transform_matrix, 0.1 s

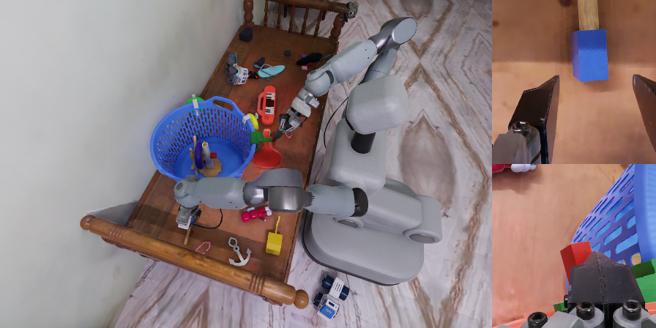R 325 -15 293, 40 65 -65, 84 3 54, 0. L 588 376 106, 17 3 -98, 98 10 18, 40. Camera 241 638 1180, 16 -49 -86, -95 -31 0
right matrix: -0.373 0.840 0.395 0.325 0.762 0.034 0.647 -0.015 0.529 0.542 -0.653 0.293; gripper: 0.000
left matrix: -0.106 0.979 0.173 0.588 0.994 0.101 0.035 0.376 0.017 0.176 -0.984 0.106; gripper: 0.040

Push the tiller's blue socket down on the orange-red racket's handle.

right matrix: -0.372 0.841 0.393 0.324 0.765 0.038 0.643 -0.015 0.526 0.540 -0.657 0.288
left matrix: -0.106 0.979 0.173 0.588 0.994 0.101 0.036 0.377 0.017 0.175 -0.984 0.106; gripper: 0.041
